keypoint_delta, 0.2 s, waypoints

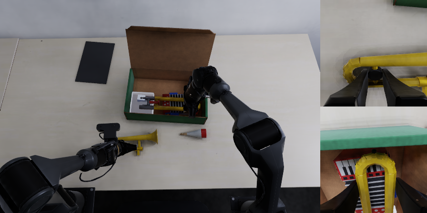R 99 846 368, -16 99 1, -6 0 -100, 55. L -173 888 210, -2 94 33, 100 0 5, 22. Camera 911, -1 92 39, 100 1 0

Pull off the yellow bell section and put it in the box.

R500500500501500513499500487 L500500500479500499522500502
